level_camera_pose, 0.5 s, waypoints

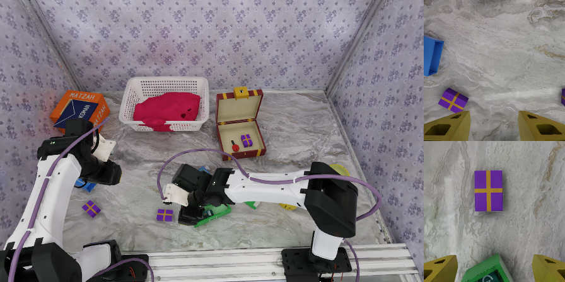R -71 768 276, -45 89 5, 10 -1 100, 57. L -300 684 340, 3 97 24, 99 0 -11, 36. Camera 848, 2 82 57, 100 -2 0
R482692319455589505510499600057 L425671335503597524599500489036

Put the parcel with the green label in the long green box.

R479691318450587504507500600058 L425671336503597526599500489035
